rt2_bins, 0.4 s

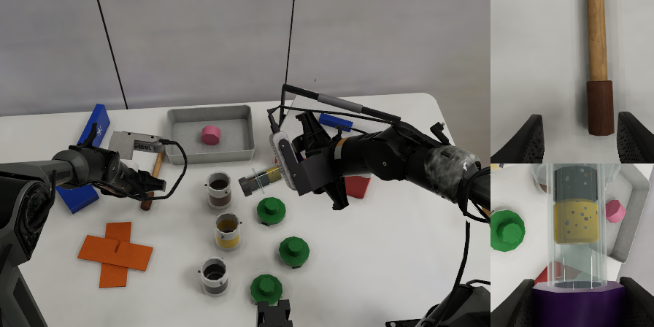R 268 -105 239, 49 43 -76, 71 31 63, 46. L 367 205 68, 38 -10 -92, -24 -97 1, 41. Camera -211 34 919, 58 -6 -81, -10 -99 0

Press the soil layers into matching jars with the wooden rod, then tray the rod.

0 128 128 128 128 128 128 255 122 122 131 128 130 127 152
